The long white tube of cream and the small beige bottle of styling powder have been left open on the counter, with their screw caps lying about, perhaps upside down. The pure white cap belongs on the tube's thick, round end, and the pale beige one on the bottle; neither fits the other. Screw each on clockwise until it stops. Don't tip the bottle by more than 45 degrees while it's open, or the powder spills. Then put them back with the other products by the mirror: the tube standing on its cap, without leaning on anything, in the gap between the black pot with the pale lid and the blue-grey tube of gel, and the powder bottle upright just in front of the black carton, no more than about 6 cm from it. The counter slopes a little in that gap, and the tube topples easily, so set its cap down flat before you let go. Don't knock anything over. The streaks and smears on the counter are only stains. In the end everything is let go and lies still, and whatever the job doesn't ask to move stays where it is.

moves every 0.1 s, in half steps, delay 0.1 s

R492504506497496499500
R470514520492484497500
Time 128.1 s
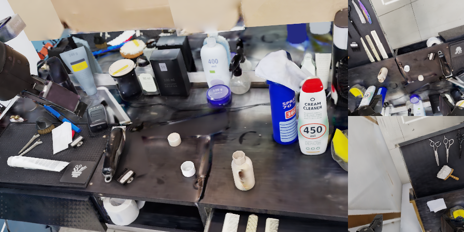C542 R582611279527588539417501556087 L430610383528588538417501556088

R437530540484468495500
R402546558477448491500
R370558570470432486500
R345566574466420482500
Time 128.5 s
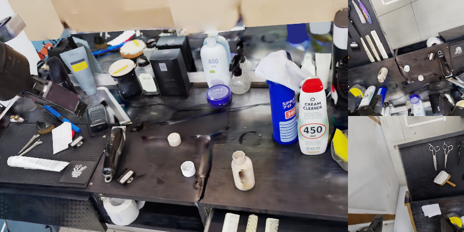C542 R575614283524590537411505546087 L430610383528588538417501556088

R333568569465414480500
R335564559466414477500
R352556545469424480500
R383542532477440483500
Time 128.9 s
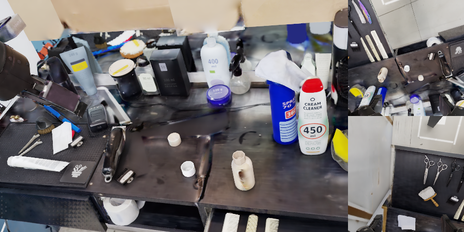C542 R556621292519593531402516512087 L430610383528588538417501556088

R423528520485460488500
R454516511492476493500
R478510505495488496500
R490504503497494499500
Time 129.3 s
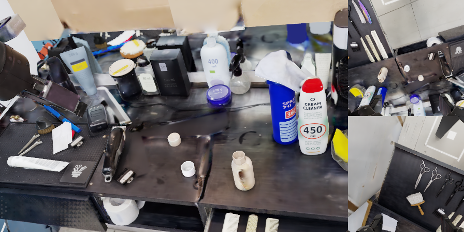C542 R545625295519594528403522491087 L430610383528588538417501556088

R496502502
hold
L504502503
L513508511
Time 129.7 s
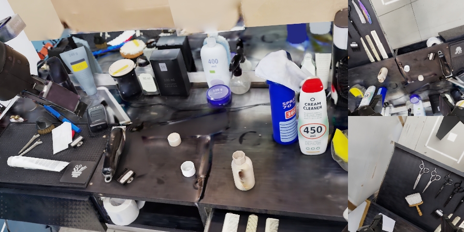C542 R544626295519594527403522489087 L430610383528588538417501556088

L526518525502500499500
L544532540
L561548556505500497500
L577564570505500497500
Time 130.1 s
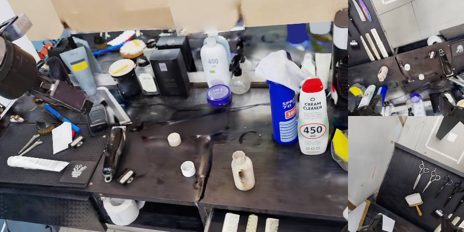C542 R544626295519594527403522489087 L433612385528588539417502556088

L589580584506500495500
L598596593508500494500
L602614600508500494500
L604630604510500493500
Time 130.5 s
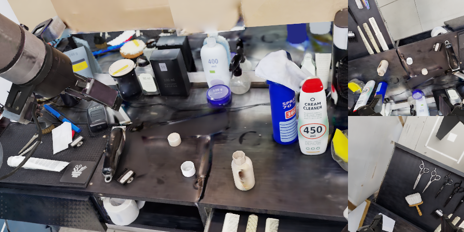C542 R545626295519594527403522489087 L443621395530586541417502556088

L599646604510500493500
L593660600512500494500
L583672594512500494500
L570680587512502494500
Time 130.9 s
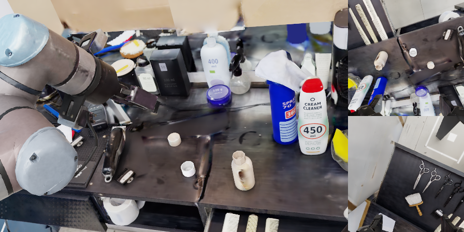C542 R545626295519594527403522489087 L455637407532583545417502556088

L559684578512502494500
L543686565512500494500
L529684555514500493500
L513680543514500493500
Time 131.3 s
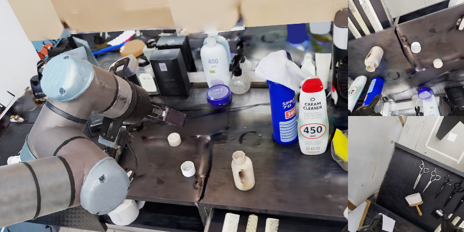C542 R545626295519594527403522489087 L463659417535580549418501557088

L501672531512500494500
L488660520512500494500
L479648511511500494500
L472634503511500494500
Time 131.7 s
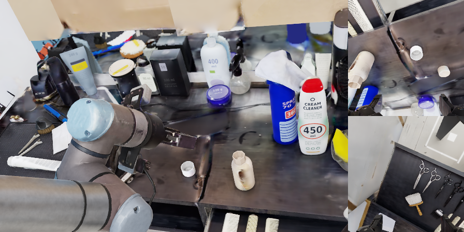C542 R545626295519594527403522489087 L465680422537576553418501557088

L469618496511500494500
L466602491509500495500
L467586488509500495500
L468570487507500496500
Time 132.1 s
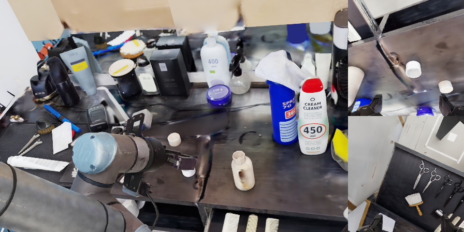C542 R545626295519594527403522489087 L461694422539573556418500557088

L472554490505500497500
L479538491
L486524494
L491514496
